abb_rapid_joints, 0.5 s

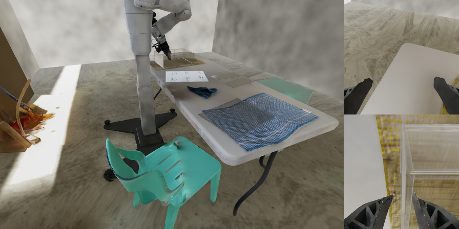R joints -12 -108 -33 -93 -29 30 72, 253 170 81, 42 4 -91, -9 100 1, 30. L joints 92 -82 -161 -123 41 59 -79, 284 578 296, 75 35 -56, 43 -90 1, 82. Camera -218 -1270 471, 27 79 -55, 95 -32 0
T_ROB_R: MoveAbsJ [-11.7,-108.0,-32.9,-93.5,-29.5,29.7,71.7], vmax, fine, tool0;
T_ROB_R: g_MoveTo 30.2;
T_ROB_L: MoveAbsJ [91.7,-81.9,-161.5,-123.3,40.6,59.1,-79.3], vmax, fine, tool0;
T_ROB_L: g_MoveTo 82.2;

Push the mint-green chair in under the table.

T_ROB_R: MoveAbsJ [-6.9,-107.7,-28.4,-99.2,-28.1,31.0,76.6], vmax, fine, tool0;
T_ROB_R: g_MoveTo 37.5;
